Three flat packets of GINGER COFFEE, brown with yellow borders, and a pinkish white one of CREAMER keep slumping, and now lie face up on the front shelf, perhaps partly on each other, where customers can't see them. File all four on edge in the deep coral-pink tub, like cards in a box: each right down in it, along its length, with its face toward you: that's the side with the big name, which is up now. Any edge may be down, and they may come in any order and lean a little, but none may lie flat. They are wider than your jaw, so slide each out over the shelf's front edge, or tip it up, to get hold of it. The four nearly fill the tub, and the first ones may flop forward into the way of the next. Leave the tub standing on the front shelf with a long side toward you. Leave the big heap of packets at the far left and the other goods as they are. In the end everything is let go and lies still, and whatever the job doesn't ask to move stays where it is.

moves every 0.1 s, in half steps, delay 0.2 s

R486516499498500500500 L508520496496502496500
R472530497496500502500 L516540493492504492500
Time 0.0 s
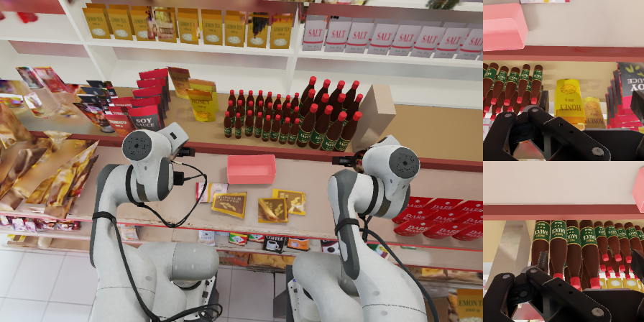C560 R595714371504587550400500508088e566673221 L446715381504587549400500507087e447673230

R440560497490500504486 L531580488485506485493
R420578496488500507486 L541604486481508481493
R410592496486500507478 L547620484479510479489
R414590500488500505489 L545616486479508479495
R414590500488500505480 L545614486479508477490
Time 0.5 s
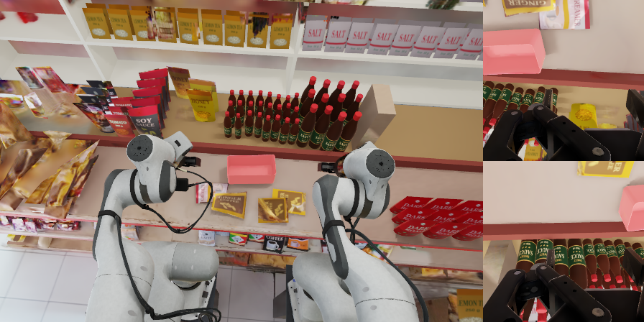C560 R577733369499592540400496507068e569670224 L455740376520593532402517512077e441668237

R412588500488500507490 L545614486479510477495
R412588498486500507480 L545614486481510477491
R412588498486500507489 L545614486479508479495
R410590498486500507480 L545616486479508479491
R412592498488500507490 L545616488479510479495
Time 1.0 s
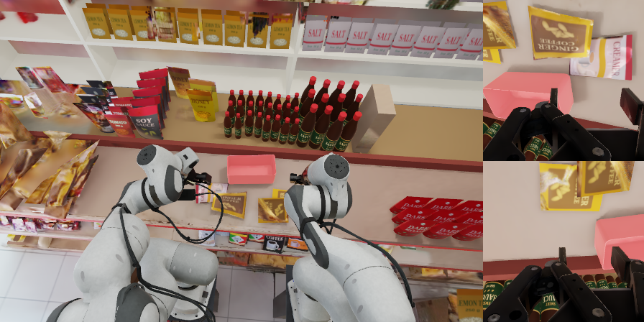C560 R556754368495596529401492508042e572661236 L466767371538591513408537514065e434657257

R412590498488502507481 L540606492481508479494
R412588500486502507490 L534596494481508481500
R410588500486500507481 L522566499487506485500
R410590502486500507490 L512546503492502490500
R412590498486500507483 L506516502498500494500
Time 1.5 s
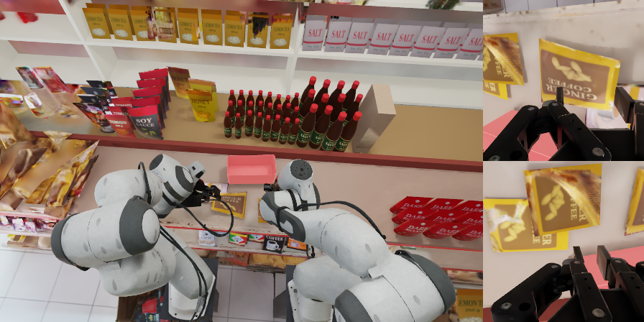C560 R534779366489598516401488510019e570648266 L475794367553585493416553512058e433648293

R414586498486500507492 L500506500
R426574502488500507492
R438568501488500507500
R460546500492500504500
R472530501494500504500
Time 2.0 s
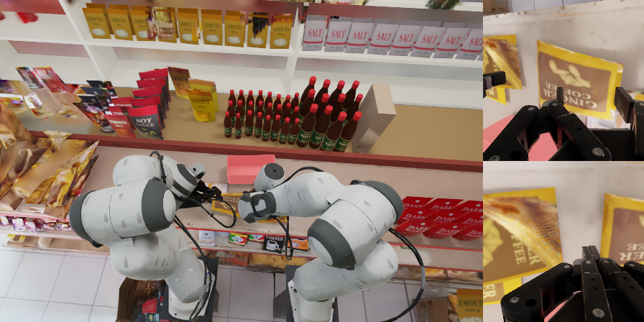C560 R514800365484599504402484511001e561648298 L476796367555583492418556512058e439647302

R488510501
R494502500
hold
hold
hold
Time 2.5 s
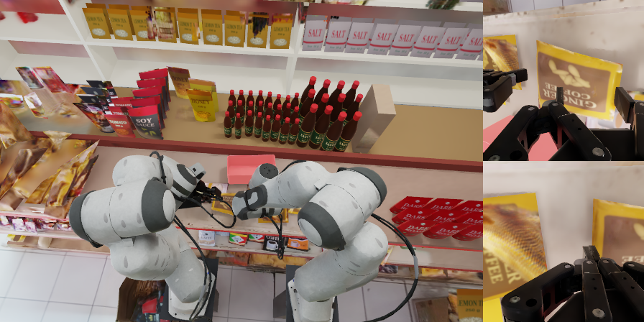C560 R510804365483598502402483512001e557651307 L476796367555583492418556512058e439647303

hold
R500504500 L500504502
R500510502 L502508502
R500514502 L504510502
R500516504 L504512504
R500514504 L504512506
R500512504 L502512504
R500514504 L504512504
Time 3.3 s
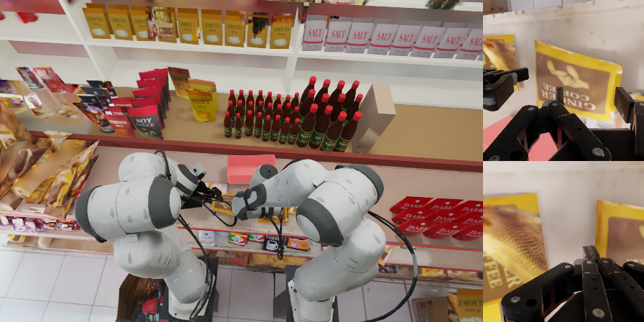C560 R511807365483598501402483512001e557652310 L477798367555583492418556512058e443647306

R500516504 L504512504500502498500
R500516504 L504512504
R498514504 L504512506
R498514504 L504512506
R500512504 L504512504
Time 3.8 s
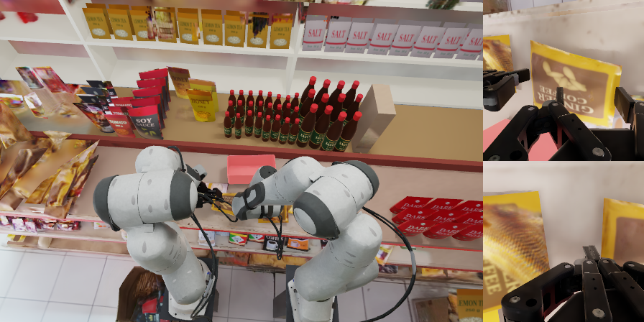C560 R511811366483598501402483512001e556654314 L477801368556583492418556512058e452648311

R500510504 L506512506
R500506502 L508514506500502502500
R498504502 L504510504
R498506502 L504506502
R496506502 L504500502
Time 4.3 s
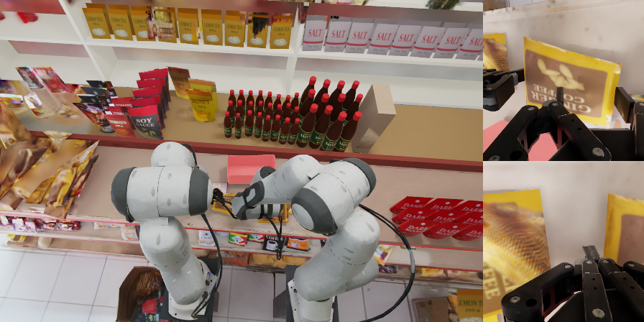C560 R512812366483598501402483512001e555655316 L478804368555583491418555513058e458649314

R496508502
R498508500
R500500500 L500500500
hold
hold
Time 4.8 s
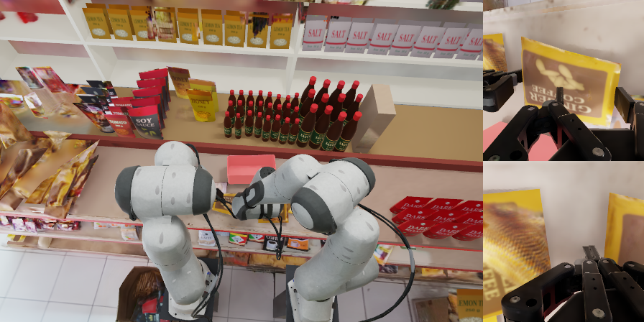C560 R511813366483598502402482512001e555655316 L478804368555583491418555513058e459649315

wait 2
R484496499 L504500496500502500500
R470490499 L506500490500506500500
R468492500 L508498492
R474494503 L514494493
R482496507 L518488495497500488500
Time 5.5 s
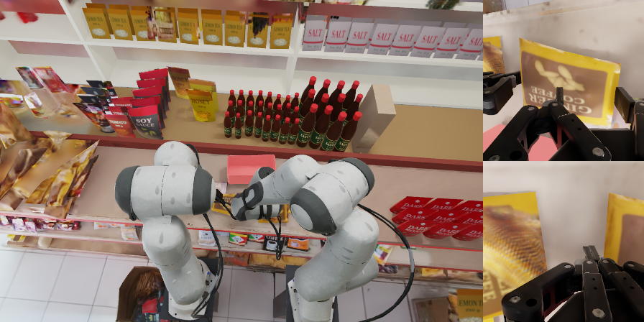C560 R509812366483599501402483512000e555655316 L477804368554584491417554515058e459649315

R486498505 L514486493495500482500
R486500505 L512484495493500476500
R490502502 L508486498493502478500
R494502502 L510486500495502482500
R504502500 L510486502495500486500
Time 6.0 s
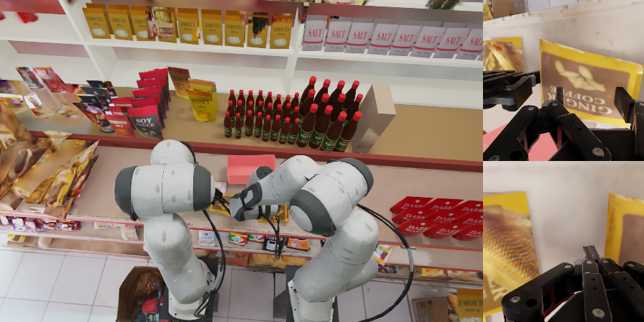C560 R507812366482598501402482512001e554655315 L480800367566574487427568513058e459649316

R508502500 L514486499496498494494
R508502500 L512488499498498500494
R506500500 L512488499498500502489
R504500500 L510488498498500502494
R504500500 L500498498498500502460
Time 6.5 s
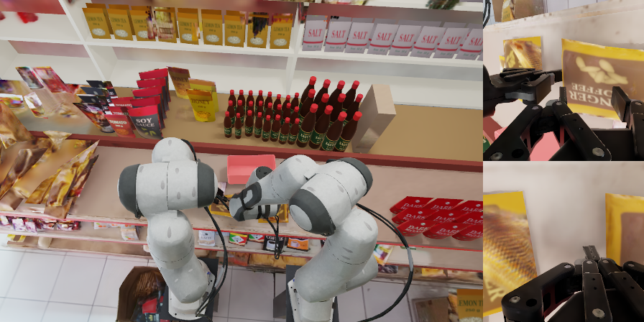C560 R508812366482598501402482512001e554655316 L483796367571569486432572510051e460650318

R506500500 L498502500498500502460
R506500500 L494504500498500500460
L498502502500500500467
L498502500500500500477
L500502500500500502488
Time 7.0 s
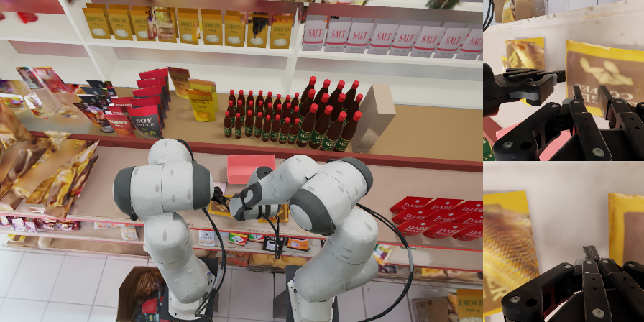C560 R508812366483598502402482512001e554655316 L483796367571569485431572509007e458649316

hold
hold
hold
hold
hold
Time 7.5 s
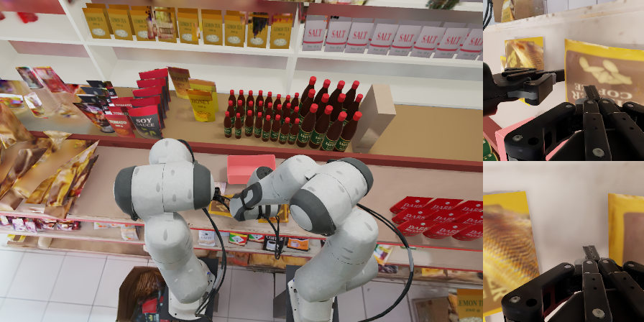C560 R508812366483598502402482512001e554655316 L483796367570570485431572509000e458649316

R498500500500498500500 L494500498500498502514
L490500498502498506507
R498498500500498500500 L482500497504496510521
R496498500 L476500497505494514512
R496498500500496498500 L472502497503492514530
R496500500 L474502497503494514520
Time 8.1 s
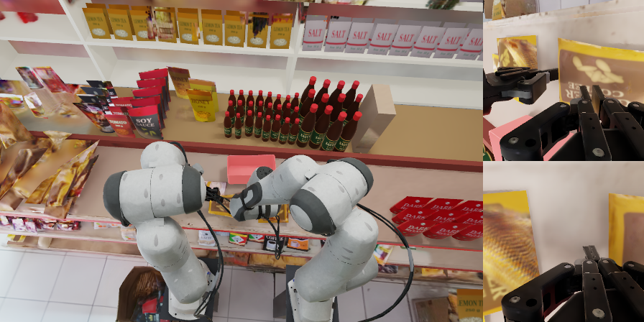C560 R508812366482598502402482511001e554655315 L480797367565575489425566509019e451648311

R498498500500498500500 L474504497505494514531
L476502497505494514525
R498498500500496500500 L484512497502496510521
L490520498500498506511
R496498500 L498532500
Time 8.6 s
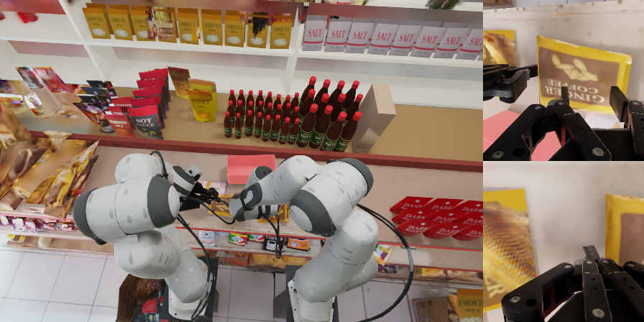C560 R507811366483599501402483508001e554655315 L474798366557582496418557506055e444647306

R498498502500498500500 L504536502
R498498500 L504534502
R498498500500496500500 L504530504
L506518502
L506512498
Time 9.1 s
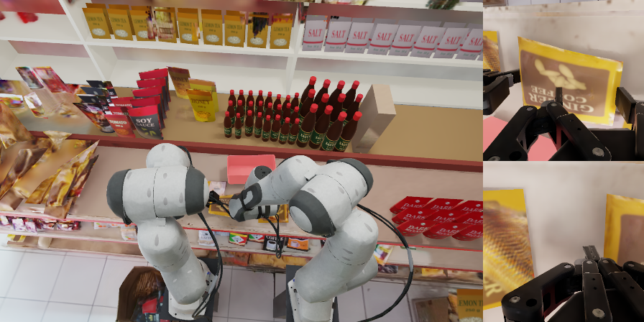C560 R507811366483599501402483506001e554655315 L474806366555583496417555506060e458649315

R486500503 L506506498
R472502503
R472504501
R478504501 L510496502
R484502503 L516488499499500488500
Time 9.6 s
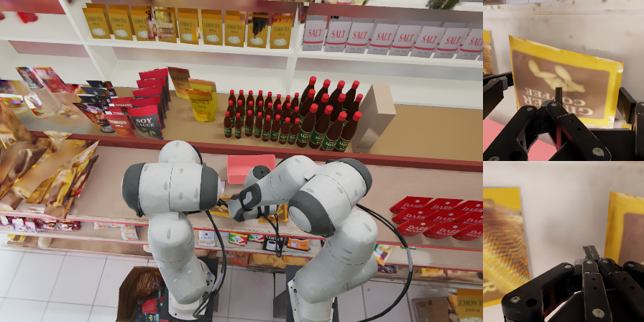C560 R505812366483599501402483506000e553655315 L473808366554584496416554506060e462650318

R484502503 L518480499499500480500
R486502503 L520472499497502472500
R486500501 L522472501497502472500
R486500501 L526472501497502476500
R488498501 L530472499497502480500
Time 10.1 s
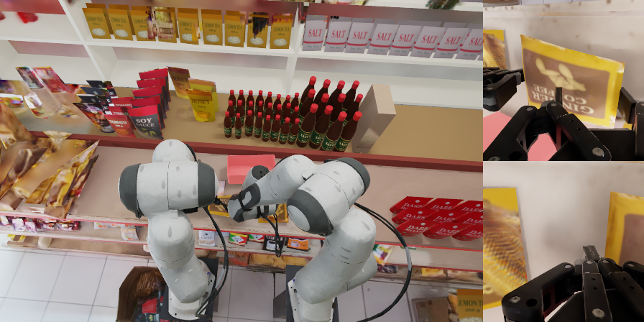C560 R505812366484599500402484506000e553655316 L473804366566575495425566505060e459650318

R486498501 L532468498497502486493
R486498503 L532468498498500492493
R490498500 L520474499500500498488
R496500500 L514478495500500498493
L500490500500500500460
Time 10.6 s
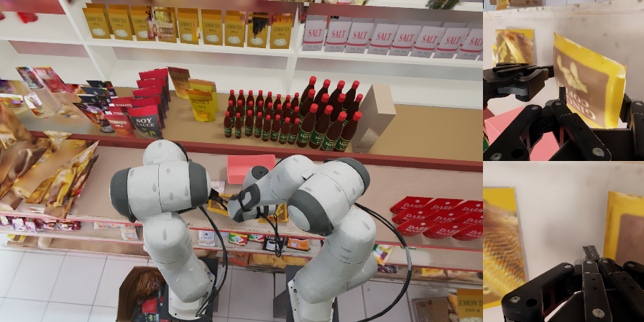C560 R504812366483599501402483506001e553655316 L479797366571570494430572505049e455649315

L498498500500500500460
L498504500498500500460
L500502500500500500466
L502498502500500498474
L502498502500500498475
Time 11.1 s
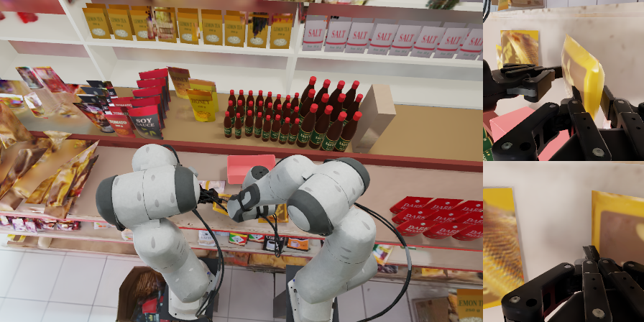C560 R504812366483599501402483506001e553655316 L479796366571570494430571504025e450648312

L502498502500500498475
R516472499 L504486504502504502490
R532444498 L506474506506508504490
R570424489500500506514 L509442512511518512490
R591428478499498514508 L507422512515528515490
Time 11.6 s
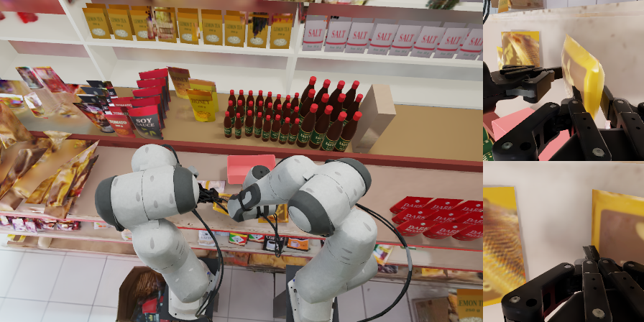C560 R507807367483598501402483506001e555653310 L480794367570571493430570508025e446648307

R613454471499498524520 L513408525519534519490
R615466468500498532511 L515418523519538521490
R622474464502496534528 L527438531519538525490
R626472464502496534518 L532446541519536523490
R611480467502498532527 L534458540519538523490
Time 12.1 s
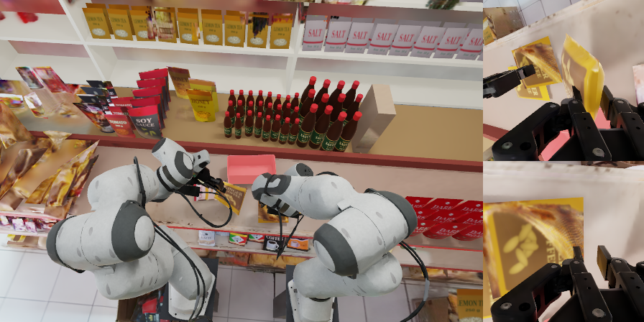C560 R535795360463593501407463504024e567646289 L485773373554583486428554543025e431648289

R601494469501496530519 L536462542519538523490
R567518479501496520509 L538462546521538523490
R538534490499498514500 L534462544521538521490
R506526500 L534460544521538521490
R500508504 L534460546519536523490
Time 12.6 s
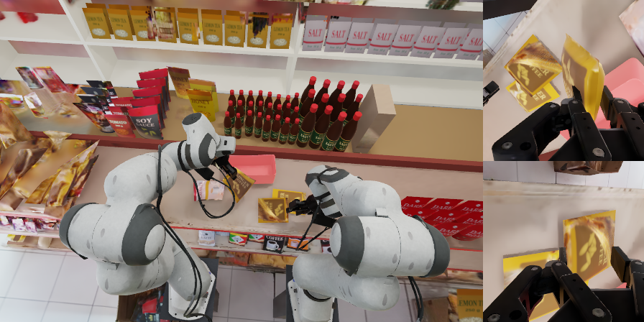C560 R557796353443582501418443502051e574645285 L496763383531594488442529576025e437647291

R498492502 L536462548521536523490
R498494496 L536462548521538521490
R500498496 L535472554521538521490
L535478562521538523490
L535492570521536521490
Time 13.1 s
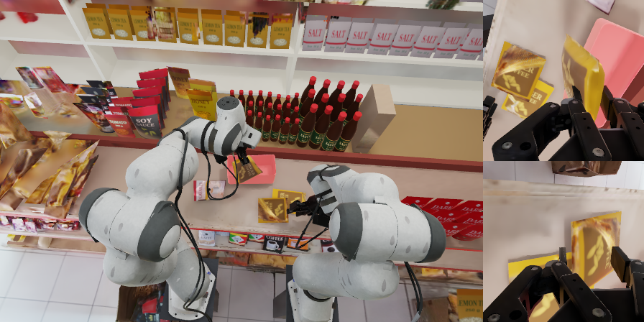C560 R557797354443582501418443502051e575646290 L507752397508600502475500597025e448646298

L533500572519534519490
L519504555513524513490
L512502537508514510490
L505498516504506504490
L498498508
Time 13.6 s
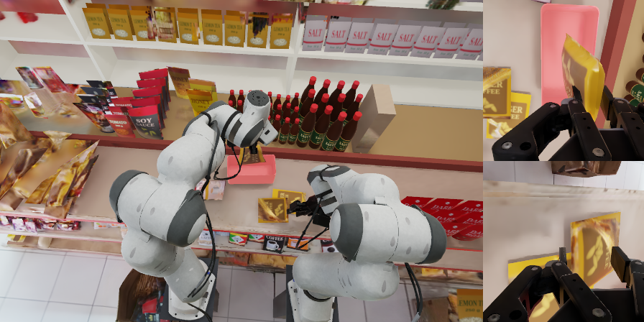C560 R557797353442582501418442502051e575646290 L514753410497599513498487599025e457646304

L498498504
L498498504
L498498504
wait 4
L500516502
L500532504
L500560504
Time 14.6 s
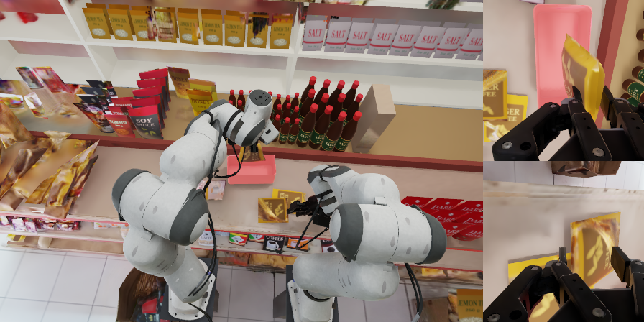C560 R557797353442582501418442502051e575646290 L513754411496599513498487599025e460647307

L500572506
L500576506498502498490
L502572508
L503558512496500498490
L501550514496500498490
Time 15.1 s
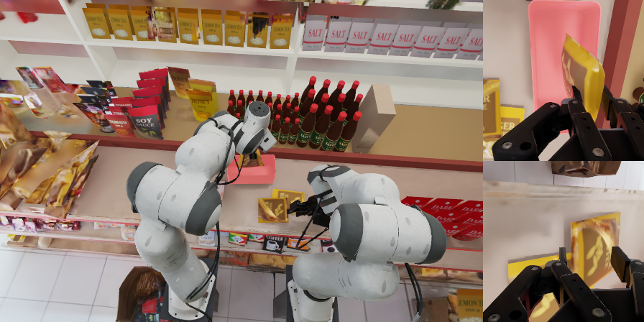C560 R557797353442582501418442502051e575646290 L513772412497599512499488599025e467650313

L501536518494500498490
L503532520494500498490
L505522516494500500490
L502514510
L502504502
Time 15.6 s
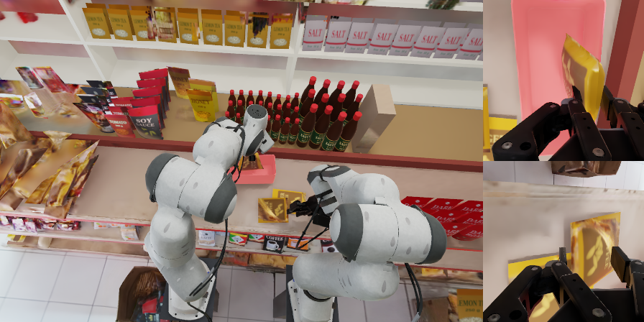C560 R557797353442582501418442502051e575646290 L513781416497600508499492600025e473653319

hold
hold
hold
hold
hold
hold
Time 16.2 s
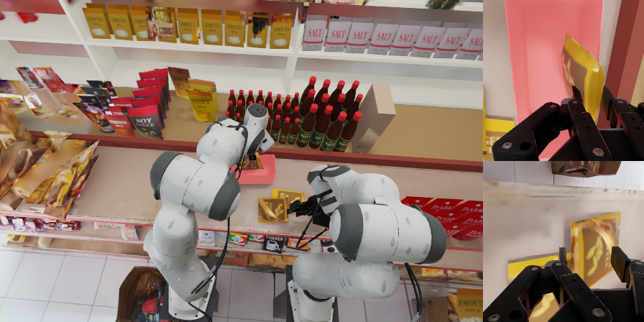C560 R557797353442582501418442502051e575646290 L513782417497600508499492600025e474654320

hold
R492504500 L500500498498500500516
R484508501 L500500498498500500516
R472514503500500498495 L500498496500500500516
R466522506502500498495 L500498492500500500509
R472518505 L500484492
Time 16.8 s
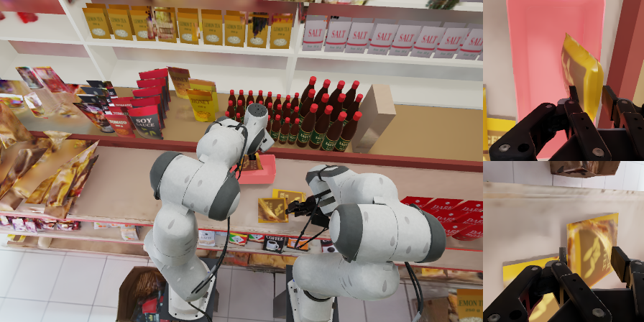C560 R554798353443582500418443502050e574646291 L513781416497600507499493600041e474653320

R482512507 L500468496
R494504506 L500446492500496500500
R496502504 L499434486500492500500
R500504500 L500458462498476500490
R500504502 L503488442496462498490
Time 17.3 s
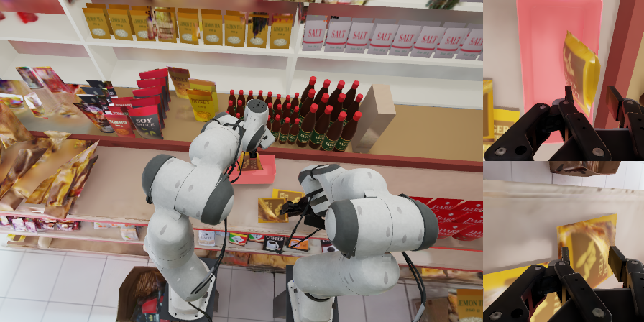C560 R550800354443582501418443502046e573646294 L514771415498600507496493600041e469651315

R500504502 L507516428496456498482
L509516428498454496490
L506516426498452496482
L506518424498452496491
L507526428498452496485
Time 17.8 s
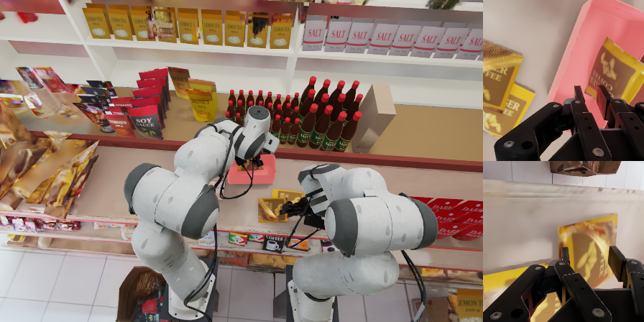C560 R549801354443582501418443502046e573646295 L516772395500600502451498587015e461647307

L507532432498452496493
L505548434498452496491
L505556436498452496500
L505566440498452496500
L503572444498452496500
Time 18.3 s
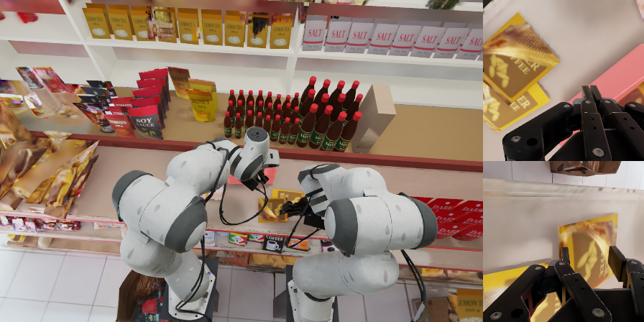C560 R550801354443582501418443502046e573646295 L517782377503600500417502556001e460646303

L503580446498452496500
L505582444498452494500
L506578448498454494499
L504574452498456496499
L504552466498470498499
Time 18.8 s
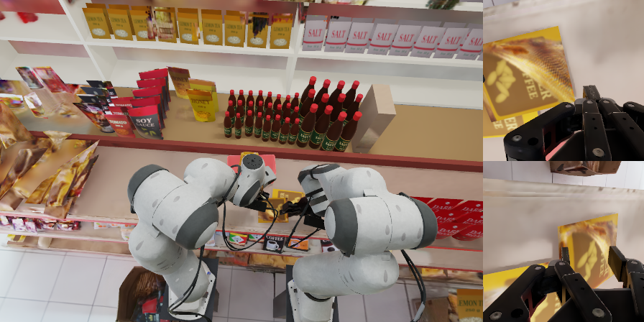C560 R550801354443582501418443502046e573646295 L517800364507600499402507518001e466648306

L505532478500482498499
L502510494500492498499
L498506498
hold
hold
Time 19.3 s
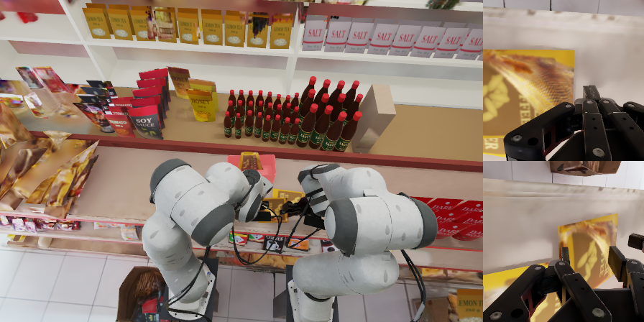C560 R550801354443582501418443502046e573646295 L518808359509600500400509503001e474650309

hold
hold
hold
hold
hold
R508506500500502500500 L502504500
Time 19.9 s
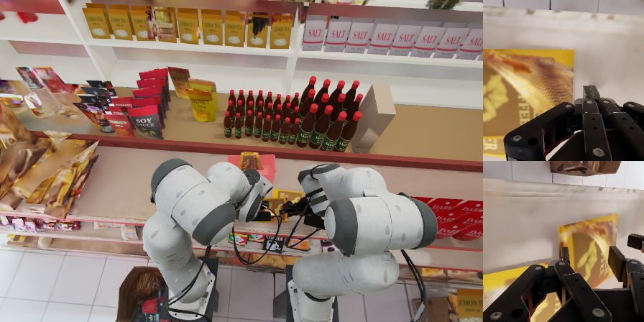C560 R550801354443582501418443502046e573646296 L518808359508600500400509503001e475650310

R516510499 L504508500
R514516499500504500500 L506512500
R504516502 L506512500
R492518500 L506512502
R484520501 L506510502
R484518503 L506508502
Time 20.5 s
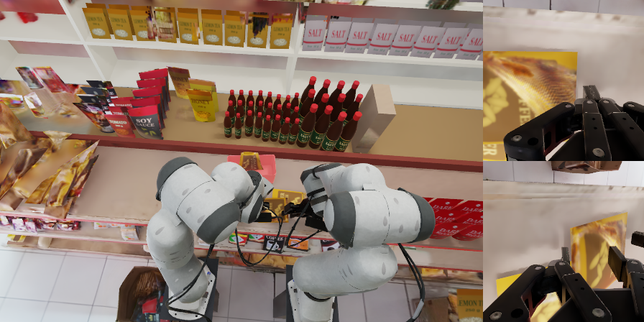C560 R551804354443582502418443504046e573647300 L519811359508600500400508503001e477651311

R488514503 L504506500
R492506502 L510504500
R492504500 L518502499
R492494500500500508500 L516500499
R494486500501500516500 L510500498
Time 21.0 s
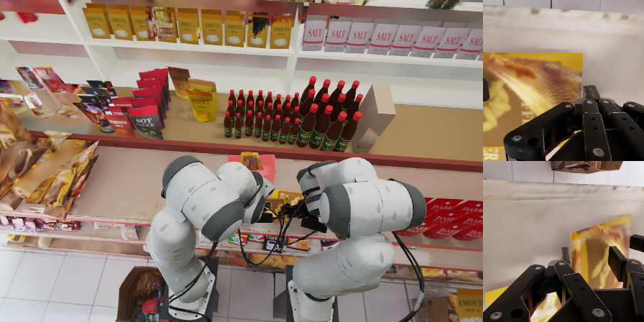C560 R548807354443582503418443504046e573649305 L521812359509600500400509503001e479653313

R500480500501500522500 L500500500
R502482498501500522500
R496480498501498516500 L496500500
R492478500501498514500 L496500498
R488474501500498508493 L496500498
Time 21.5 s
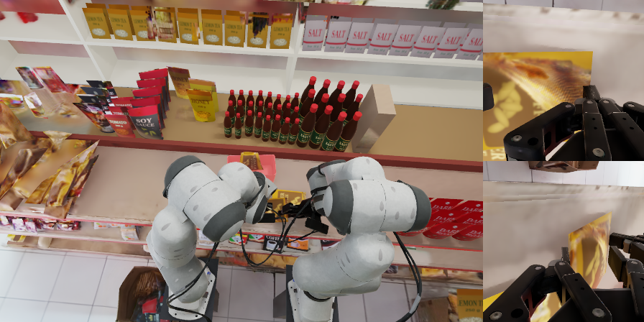C560 R547804354431572504428430503046e575649305 L522812359509600500400509503001e480653313

R490472498500500504493
R488476497500500500485
R486478495500498500490
R492490496498498502464 L500502498
R496496496498498502471
